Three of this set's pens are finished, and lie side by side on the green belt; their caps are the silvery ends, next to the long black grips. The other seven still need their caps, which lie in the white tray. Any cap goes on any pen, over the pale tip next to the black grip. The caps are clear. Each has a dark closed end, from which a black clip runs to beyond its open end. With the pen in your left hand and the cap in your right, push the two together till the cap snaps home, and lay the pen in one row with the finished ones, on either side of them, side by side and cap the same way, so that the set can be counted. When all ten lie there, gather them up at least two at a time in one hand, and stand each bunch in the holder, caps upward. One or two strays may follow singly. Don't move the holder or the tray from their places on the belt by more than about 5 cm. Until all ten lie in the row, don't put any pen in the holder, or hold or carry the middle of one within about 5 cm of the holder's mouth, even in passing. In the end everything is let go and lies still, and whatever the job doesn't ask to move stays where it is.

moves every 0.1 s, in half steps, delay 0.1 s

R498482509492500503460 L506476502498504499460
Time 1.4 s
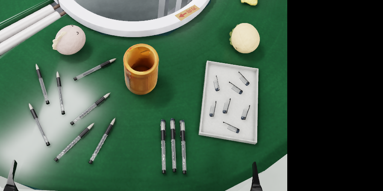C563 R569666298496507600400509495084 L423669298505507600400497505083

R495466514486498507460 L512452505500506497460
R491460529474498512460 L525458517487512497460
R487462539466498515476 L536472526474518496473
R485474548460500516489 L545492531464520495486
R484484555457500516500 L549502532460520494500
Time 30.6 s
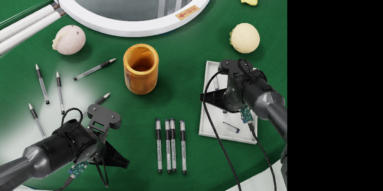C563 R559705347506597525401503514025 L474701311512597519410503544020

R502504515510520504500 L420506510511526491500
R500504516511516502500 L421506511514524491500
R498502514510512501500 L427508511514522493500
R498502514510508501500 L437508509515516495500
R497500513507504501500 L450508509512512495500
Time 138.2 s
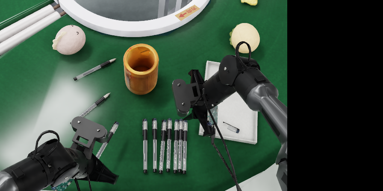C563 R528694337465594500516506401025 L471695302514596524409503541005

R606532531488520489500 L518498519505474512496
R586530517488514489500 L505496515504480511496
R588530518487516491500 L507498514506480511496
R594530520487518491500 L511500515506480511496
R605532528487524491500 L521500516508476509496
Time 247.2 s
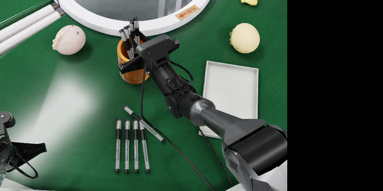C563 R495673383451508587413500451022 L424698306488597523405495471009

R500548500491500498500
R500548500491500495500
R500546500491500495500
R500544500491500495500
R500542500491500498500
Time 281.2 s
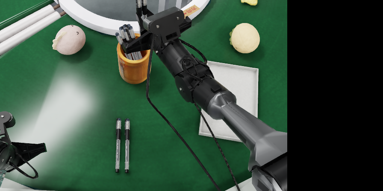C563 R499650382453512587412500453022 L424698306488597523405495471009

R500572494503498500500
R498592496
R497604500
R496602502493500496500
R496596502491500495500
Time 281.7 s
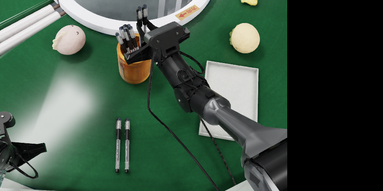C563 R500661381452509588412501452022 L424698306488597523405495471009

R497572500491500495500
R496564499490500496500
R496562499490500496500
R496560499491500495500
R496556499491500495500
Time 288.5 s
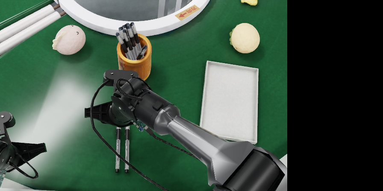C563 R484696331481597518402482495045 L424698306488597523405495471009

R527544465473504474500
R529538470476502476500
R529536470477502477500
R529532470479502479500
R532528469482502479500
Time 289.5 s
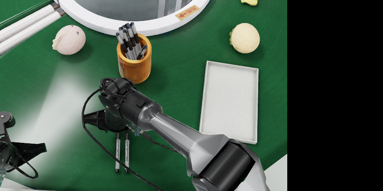C563 R484706329491599507400491499045 L424698306488597523405495471009

R533514471483500483500
R533514471485500484500
R532512469486500483500
R532512469486500483500
R531512471485500484500
R528510477488500487500
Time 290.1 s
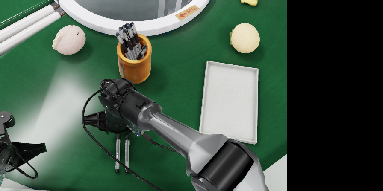C563 R485706328493600505400493499045 L424698306488597523405495471009

R520508483491500489500
R512504489495500493500
R508504494
R504502498
hold
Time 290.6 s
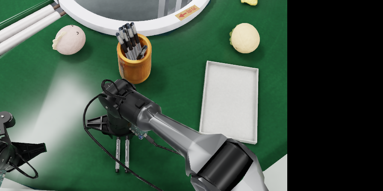C563 R488707326498600501400498499045 L424698306488597523405495471009

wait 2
R502510501
R502518504
R500518506
R498516506
R495516506
R495514506
R495514506
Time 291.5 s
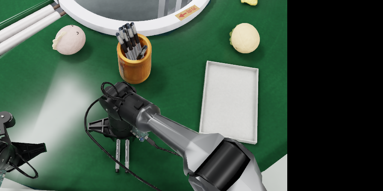C563 R489711325500600499400500499045 L424698306488597523405495471009

R495514506
R495512506
R496510505
R496506505
R495502506
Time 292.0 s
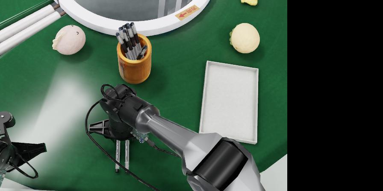C563 R489713325500600499400500499045 L424698306488597523405495471009

R495500506502500501495
R495500506502500501495
R493498505503500503492
R493498508503500503492
R496498505502500501492
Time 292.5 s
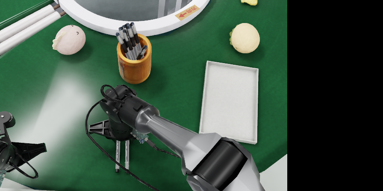C563 R489714325500600499400500499038 L424698306488597523405495471009

R496498505502500501492
R497498503500500503492
R499498502502500501492
R499498502502500501492
R500500500500502500492
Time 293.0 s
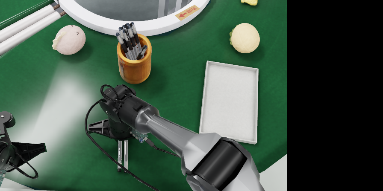C563 R488714326500600500400500499024 L424698306488597523405495471009

R500500500500500500492
R500500500500500500495
R500500500500500500495
R500500500500500500506
hold
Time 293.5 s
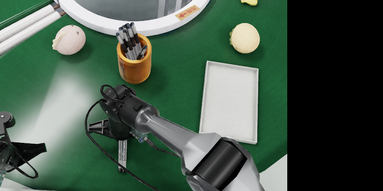C563 R488714326499600500400499499022 L424698306488597523405495471009

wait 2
R492464506505500507500
R484428512511500512500
R475392523517498517500
R467368529520496523500
R464364535524492524500
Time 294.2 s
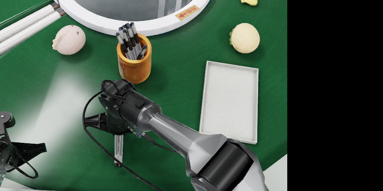C563 R485704329493600506400493499022 L424698306488597523405495471009

R466368539526488522500
R468374546530484523500
R467374553534482525500
R473382559537480524500
R477386563541478523500
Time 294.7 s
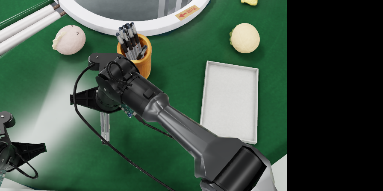C563 R477682336477595521403480488022 L424698306488597523405495471009

R480396565545476521500
R482400566548476521500
R486406568552474519500
R489408570554474518500
R495416570556476515500
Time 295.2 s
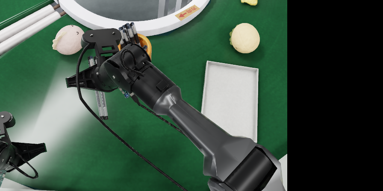C563 R474668347463585537409476466022 L424698306488597523405495471009

R499424568556478512500
R502428565557478510500
R503428564559478509500
R506426563560480507500
R507424562562484508500
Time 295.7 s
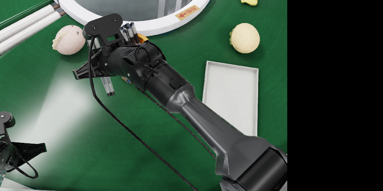C563 R475662358454571553417487446022 L424698306488597523405495471009

R510426559562486508500
R512424556562488508500
R515424553560490507500
R516422548560492507500
R517422544559494509500
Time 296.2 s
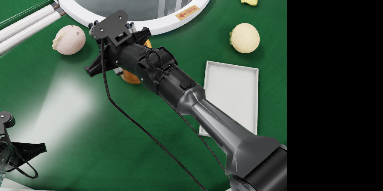C563 R478659367449555566424506436022 L424698306488597523405495471009

R517422539556494512500
R512426529545496512500
R510426525542498516500
R513426522541500517500
R511426520537500519500
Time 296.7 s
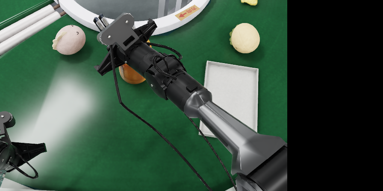C563 R481658372447541574427522435022 L424698306488597523405495471009

R513424519537502519500
R514424517537502522500
R511426515534502519500
R512426513531504522500
R514426512531504522500
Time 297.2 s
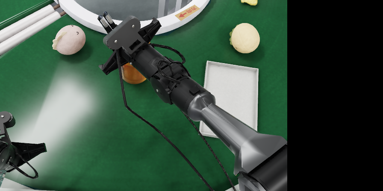C563 R483657374445531578426527438022 L424698306488597523405495471009

R512426511531502522500
R511426509530502523500
R509426508527502521500
R506430505524502518500
R506430505520502517500
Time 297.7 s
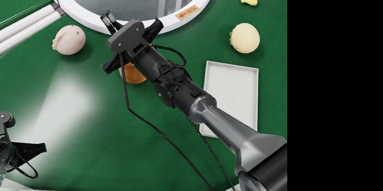C563 R484656375444523580425528440022 L424698306488597523405495471009

R506432505518502516500
R506432505519502514500
R506438505518502513500
R503452505515502510500
R500470503509500508500
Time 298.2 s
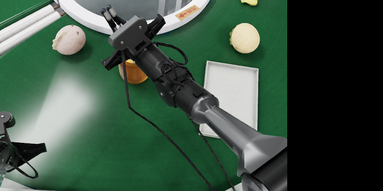C563 R484650375444517581424528442022 L424698306488597523405495471009

R499482502506500505500
R499490502
R499494502
hold
hold
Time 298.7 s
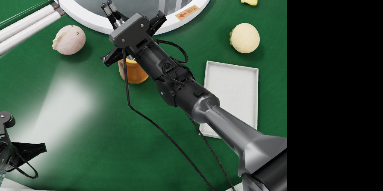C563 R484647375444512582423528443022 L424698306488597523405495471009

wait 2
R500504500502500501500
R503508500505500504500
R504516498509500505500
R505530497509500505500
R504544498509500502500
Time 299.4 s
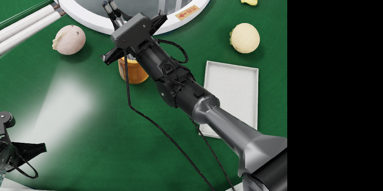C563 R485645375444506582422528444022 L424698306488597523405495471009

R503554500508500499500
R501564498507500498500
R501568498505500494500
R503570497502500494500
R501572496501500493500
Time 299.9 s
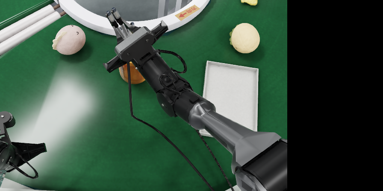C563 R485652375444499583421529446022 L424698306488597523405495471009

R504574495498502493500
R505576494495502493500
R512578495495502493500
R517576496495502493500
R518574500494504495500
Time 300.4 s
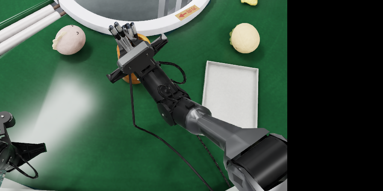C563 R487663374444500583421531447022 L424698306488597523405495471009

R519572503492504493500
R513554503494502495500
R513552503491502498500
R513550503490502499500
R511548502489502501500
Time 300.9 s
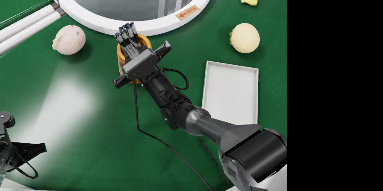C563 R490671376446502584420530448022 L424698306488597523405495471009

R510546501486502501500
R508544499486502501500
R508542499486502501500
R508542499487502499500
R508546499486502501500
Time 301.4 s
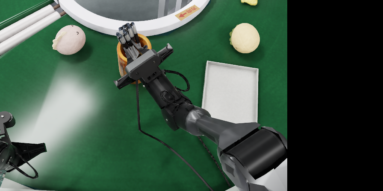C563 R491674376447504585419525448022 L424698306488597523405495471009

R508550499483502501500
R508546499484502500500
R507542498487500499500
R505544497486500498500
R505542497487500497500
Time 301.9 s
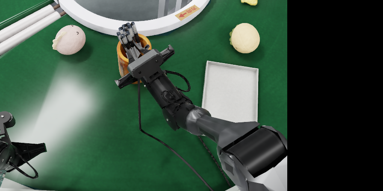C563 R492676377448505585417520448022 L424698306488597523405495471009

R502540494488500495500
R502540494491500495500
R501540493491500495500
R501538493491500495500
R500530494491500495500
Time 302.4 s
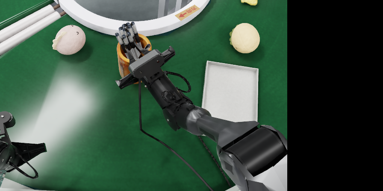C563 R492677377448506585417519448022 L424698306488597523405495471009

R501524496493500496500
R500520497494500498500
R500514497
R500510497
R498506499
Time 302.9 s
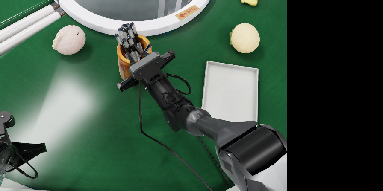C563 R493680377448509585417519447022 L424698306488597523405495471009

hold
R497496500
R497494500
R497494500
R497494500
R500494500
R500494500
R500496500
R500496500
R500496500
R500494500502500501514
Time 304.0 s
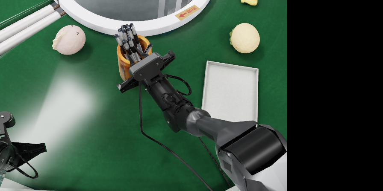C563 R493681376448510585417519447022 L424698306488597523405495471009

R500492500502500501509
R500490500
R500490500
R502478494
R506468487503500500500
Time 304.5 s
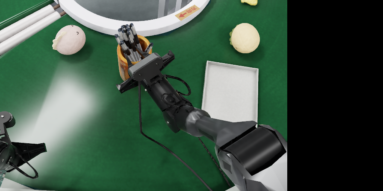C563 R492681376448511585417518447032 L424698306488597523405495471009

R512456474
R519446463
R521446455502498501500
R523448449500498503500
R514458441495496503500
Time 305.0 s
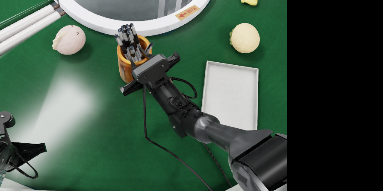C563 R495673370448510585417518447032 L424698306488597523405495471009

R502466433490492505500
R481478428486488504500
R464490426485484502500
R463498439489486501500
R458506442487486499500
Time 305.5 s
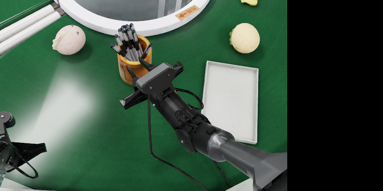C563 R494667356442514581420509441032 L424698306488597523405495471009

R455508445490484499500
R457510449490486499500
R469508462490490499500
R474508469493490499500
R478510473494492498500
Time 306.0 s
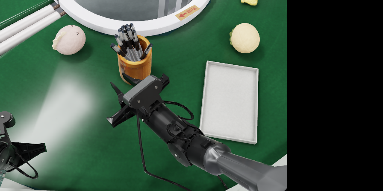C563 R485667346435518574426504433032 L424698306488597523405495471009

R480510477497494497500
R482510479497494497500
R483508483497494497500
R488508487497496497500
R492508491
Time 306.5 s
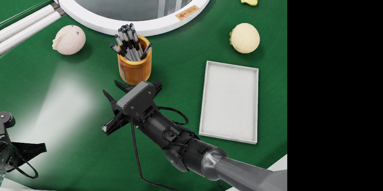C563 R481667341432520570428502430032 L424698306488597523405495471009

R492506491498496499500
R491506489
R492508491
R492508493
R497508497
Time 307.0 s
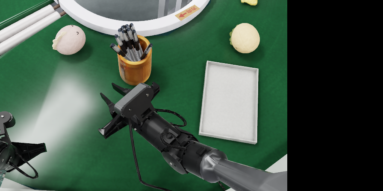C563 R480667339431521569430501429032 L424698306488597523405495471009

R500506500
R502506501
R500508503
R500506503
R502506501
R502506501
R500506503
R499504502
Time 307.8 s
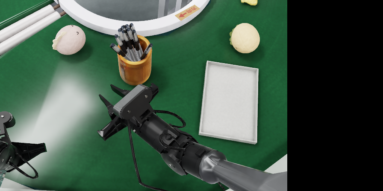C563 R479667338430521569430501429032 L424698306488597523405495471009

hold
hold
hold
hold
hold
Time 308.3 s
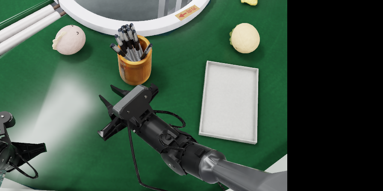C563 R480668339430521569430501429032 L424698306488597523405495471009

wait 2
R511500512500502500500
R523502523501506498500
R541506544506510490500
R551512557513512482500
R538510544512510484500
R524506539513506482500
R517500539516502482500
